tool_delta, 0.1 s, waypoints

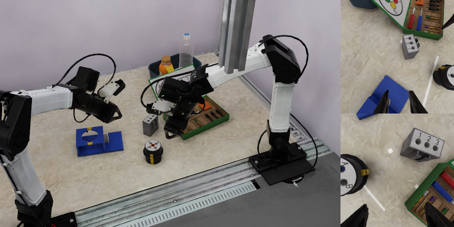R 0 821 903, -33 91 24, 25 -16 96, 79. L -192 767 915, 47 73 50, 73 0 -69, 26. Camera 909, 0 64 77, 100 1 0

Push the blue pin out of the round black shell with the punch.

R527461473486521539501 L500501500501499500499
